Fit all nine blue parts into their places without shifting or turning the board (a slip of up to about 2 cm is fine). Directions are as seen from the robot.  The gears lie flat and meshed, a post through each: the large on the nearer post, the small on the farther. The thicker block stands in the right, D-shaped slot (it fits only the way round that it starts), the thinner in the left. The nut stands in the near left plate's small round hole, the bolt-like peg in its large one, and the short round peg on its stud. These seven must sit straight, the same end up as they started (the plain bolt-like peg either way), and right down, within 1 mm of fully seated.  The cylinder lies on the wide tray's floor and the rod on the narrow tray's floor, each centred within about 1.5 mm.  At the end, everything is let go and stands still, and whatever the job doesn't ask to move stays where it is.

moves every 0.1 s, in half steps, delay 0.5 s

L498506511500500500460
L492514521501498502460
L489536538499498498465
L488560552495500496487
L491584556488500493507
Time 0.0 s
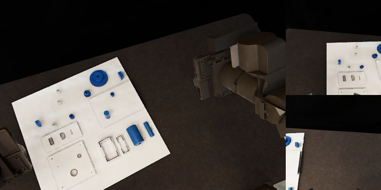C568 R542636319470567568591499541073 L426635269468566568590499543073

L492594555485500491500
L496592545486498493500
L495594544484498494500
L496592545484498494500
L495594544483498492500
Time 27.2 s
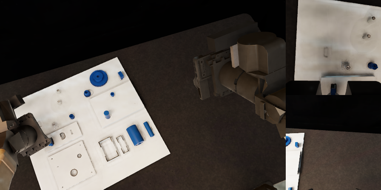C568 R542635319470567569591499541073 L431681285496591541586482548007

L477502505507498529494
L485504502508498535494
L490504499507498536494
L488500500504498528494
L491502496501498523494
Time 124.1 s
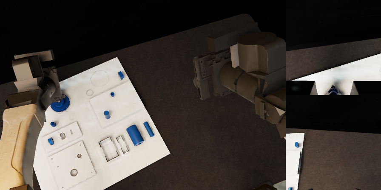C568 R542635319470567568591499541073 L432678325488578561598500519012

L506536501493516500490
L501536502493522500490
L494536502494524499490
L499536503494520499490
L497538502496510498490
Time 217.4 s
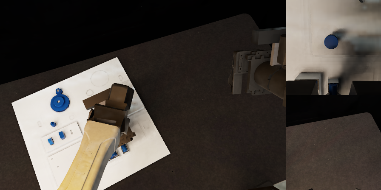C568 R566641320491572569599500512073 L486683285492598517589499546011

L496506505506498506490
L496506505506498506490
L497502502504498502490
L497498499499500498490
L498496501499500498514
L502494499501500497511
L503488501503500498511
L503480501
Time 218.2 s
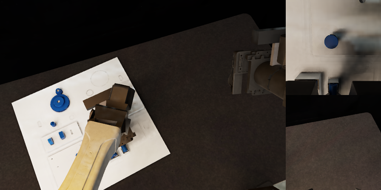C568 R566641320491572569599500512073 L486683285491598517589500547011

L503464501510500496500
L503446501514500496500
L502418503523502495500
L500398504529502493500
L497400507530508495500
L494414509527512497500
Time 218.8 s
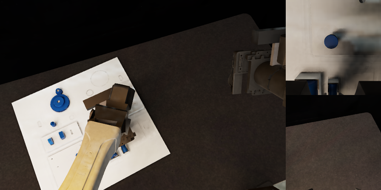C568 R566641320491572569599500512073 L486683285492598517589500547022

L488446515522520500500
L484466520517526504500
L481478526516536506510
L480480532517542508510
L479480537521548510505
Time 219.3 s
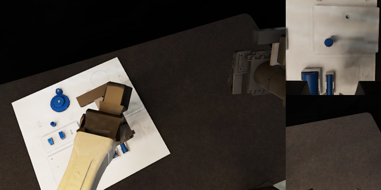C568 R566641320491572569599500512073 L486668287495594532589490544022

L478482540521550510500
L478484540519550511500
L477488538519548511500
L478492533516544511500
L481496529514538510500
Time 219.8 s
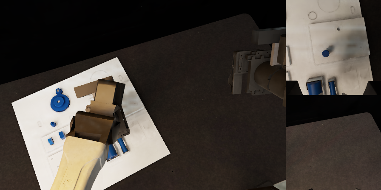C568 R566641320491572569599500512073 L482666292497591541596492526033

L483504522507530507500
L487512518503522505500
L490518514499516503500
L494520513498510501500
L496516512500506500500
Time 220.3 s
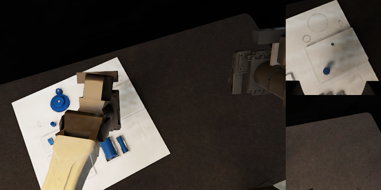C568 R566641320491572569599500512073 L477664298502587549600497502031

L497512514500504500500
L498510515
L499508513
L499500513
L500494512
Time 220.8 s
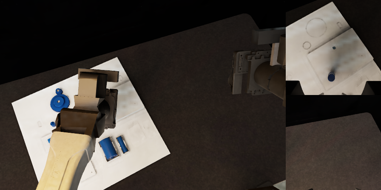C568 R566641320491572569599500512073 L474668301504587549600500492031

L500492512
L502492511
L501492509
L501492509
L503494508
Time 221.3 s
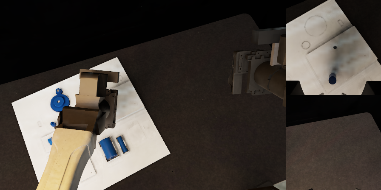C568 R566641320491572569599500512073 L474670301503588548600501491031

L502496506
hold
hold
hold
hold
hold
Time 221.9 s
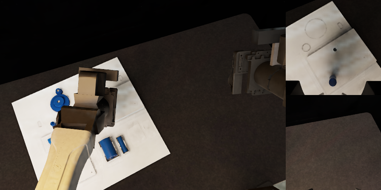C568 R566641320491572569599500512073 L474669303505587550600500491031

hold
L500508507
L501514516497500499500
L501528523496500500500
L501534523494500502500
L499528513494500502500
L499524506494500502500
L498518501
L497516499496500500500
L497514499
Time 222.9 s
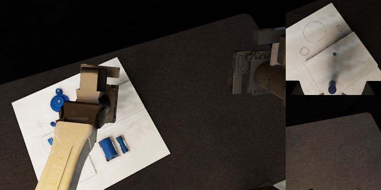C568 R566641320491572569599500512073 L474673306505588548600500490031

L497516499496498500500
L499516498
L499518498496500500500
L500518500
L500514500
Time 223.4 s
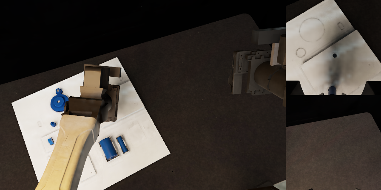C568 R566641320491572569599500512073 L474677307504589545600500490031

L500506500
hold
hold
hold
L500500500500500500469
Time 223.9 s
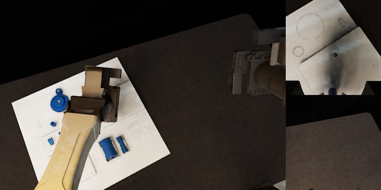C568 R566641320491572569599500512073 L474680307504590543600500490031

L500500500500500500469
L500494500500500500482
L502488499502500499488
L502482499503500501488
L502478499504500500488
L502472499
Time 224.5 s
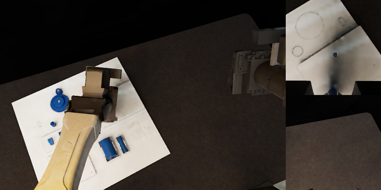C568 R566641320491572569599500512073 L474680307504590542600500490013

L503466498506500498490
L503456498509500499490
L503444498512500500490
L503422498518500498490
L502404496522500498490
L494402480521496499490
L488414463515494498490
L472450435503490498490
L461482413493486500490
L463500417487486499490
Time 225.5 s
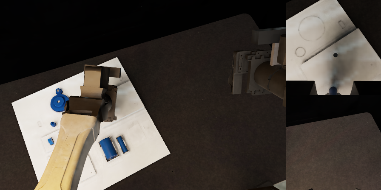C568 R566641320491572569599500512073 L474674307504588547600500490013

L464504414486486500490
L464502411486486500490
L463500405486486500490
L461496402485484498490
L460496400486484497490
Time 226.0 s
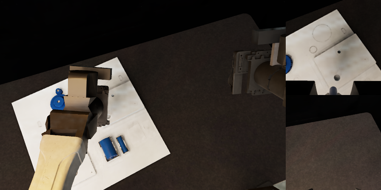C568 R566641320491572569599500512073 L470663301503585553600500493013

L465500404487484499490
L465502401485484498490
L465504401485484498490
L474504422487488499490
L480506427487490499490
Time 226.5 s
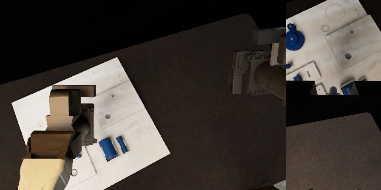C568 R566641320491572569599500512073 L462664287500588547600500501013

L485508436487492499490
L486518440485492498490
L486526445482492497490
L495538458479496497490
L501544464476498496490
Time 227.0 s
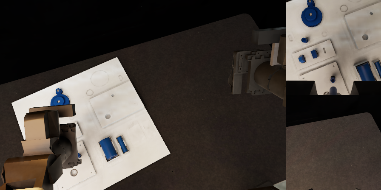C568 R566641320491572569599500512073 L454664273496591542599500511013

L504546469476500496490
L503544472479500497490
L504536473482500497490
L503532475483500496490
L503532475483500496490
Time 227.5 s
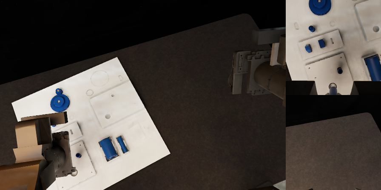C568 R566641320491572569599500512073 L451667268495593535599500515013

L502524477486500497490
L503522479487500499490
L503522479487500499490
L503520479487500499490
L504516481490500499490
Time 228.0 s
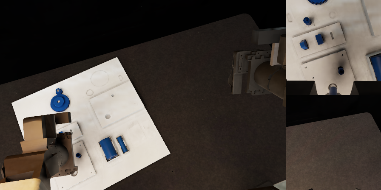C568 R566641320491572569599500512073 L451673267496596528599500515013

L504510481492500498490
L503506482493500500490
L503506482493500500490
L503506482493500500490
L503506482493500500490
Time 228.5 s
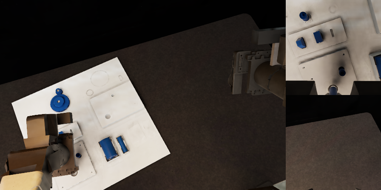C568 R566641320491572569599500512073 L451676266497597524599500516013

L502506485494500499490
L502506489
L502504492
hold
hold
hold
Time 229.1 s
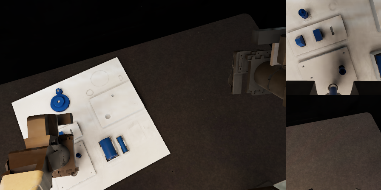C568 R566641320491572569599500512073 L451676265497597522599500516013

hold
hold
L501504502497500499490
L501510502494500499490
L501512502494500499490
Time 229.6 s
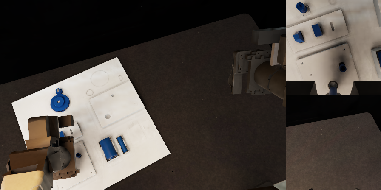C568 R566641320491572569599500512073 L451677264497598520599500516013

L501514502493500500490
L500508507
L500506512500500500490
L497506518503500501490
L497504525506500501490
L496504531508500502490
L496502538508500502490
L495502537508500502490
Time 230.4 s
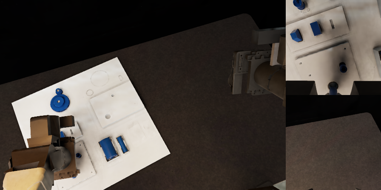C568 R566641320491572569599500512073 L451678263498598518599500516013

L497502533508500502490
L495500537513500501490
L493496545515500502490
L497498533524500504490
L500498522532502506490
L501498516538500507490
L500498512538500507490
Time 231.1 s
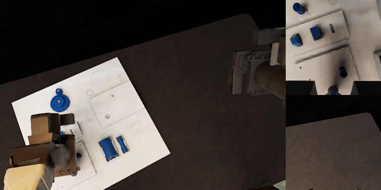C568 R566641320491572569599500512073 L451679265497598519599500515013

L500500507527500504490
L500500504518500503490
L500500500513500501490
L501504494510500501490
L504504491508500502490
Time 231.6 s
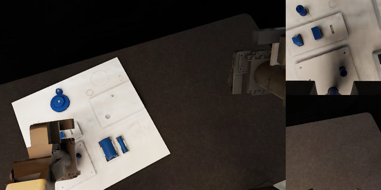C568 R566641320491572569599500512073 L451680265495595531599500515013

L505506490
L504506491
L502506489
L502506489
L502506489
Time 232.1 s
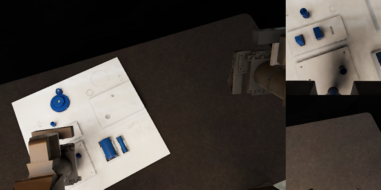C568 R566641320491572569599500512073 L451680264494591540599500515013

L502506489
L502504489
L504504491
L502504492
L501504490
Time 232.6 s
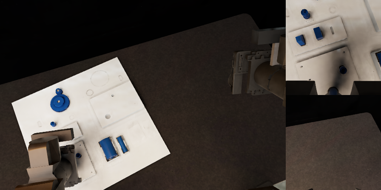C568 R566641320491572569599500512073 L451680264494591542599500515013

L502504492
L502504492
L502504492
L502504492
L502502492
L500502493
L500502493
L500502493
L501502494
L501502494
L501502494
L500502496
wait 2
L500498500
L498496501
L499494503503500501518
L499492503503500501518
L500488504506500501518
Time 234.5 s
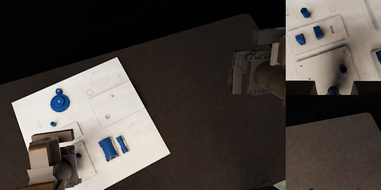C568 R566641320491572569599500512073 L451681264494591542599500515013

L496476527515500502500
L492460548528500503500
L491450556535500506500
L491434556542500506500
L491424556546500509500
L491416553548500508500
L492414550548500508500
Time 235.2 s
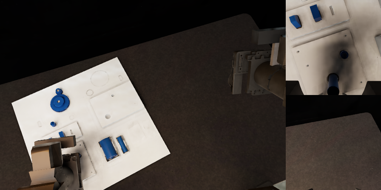C568 R566641320491572569599500512073 L453683257495594533599500515032

L493426538542500506500
L497436525534500505500
L498442515518502503500
L499442513508504502500
L499420520503506501500
